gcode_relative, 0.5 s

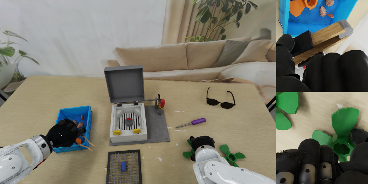R 352 -253 20, 4 9 -100, -90 44 0, 35, tips -21 -106 223, -15 -162 198, -1 -115 125, 6 -114 112, 16 -123 108. L 376 281 143, 21 -2 -98, 86 -47 19, 39, tips -13 119 210, 0 166 196, 0 121 121, 2 119 99, 18 123 95. Camera 87 -23 721, 68 5 -74, 1 -100 -5

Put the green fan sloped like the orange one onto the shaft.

T1 G91 G1 X-0.2 Y0.2 Z24.7 A0.0 B-0.2 C0.1 S21.7
T2 G91 G1 X-76.0 Y15.9 Z-76.7 A-13.6 B14.8 C10.0 S40.4
